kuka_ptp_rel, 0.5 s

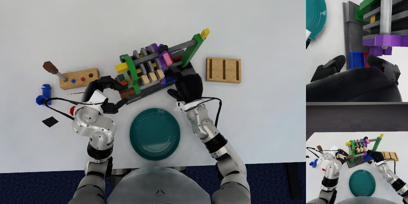R joints -15 -28 36 1 -35 15 -16, 350 -51 55, 36 58 -73, 77 26 58, 45, tips -14 53 126, -15 108 124, -48 41 56. L joints -20 6 -9 -29 80 73 -74, 290 95 139, 11 -81 -58, 95 25 -18, 26, tips 8 60 124, 10 95 131, 47 35 55. Camera 155 15 692, 20 -1 -98, -3 -100 1

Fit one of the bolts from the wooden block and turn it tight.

R: PTP_REL {A1 0.00, A2 0.02, A3 0.00, A4 0.00, A5 0.00, A6 0.04, A7 0.05}
R: GRIP(50.5)
L: PTP_REL {A1 -0.03, A2 -1.15, A3 0.49, A4 0.23, A5 2.02, A6 -1.12, A7 -1.01}
L: GRIP(2.7)
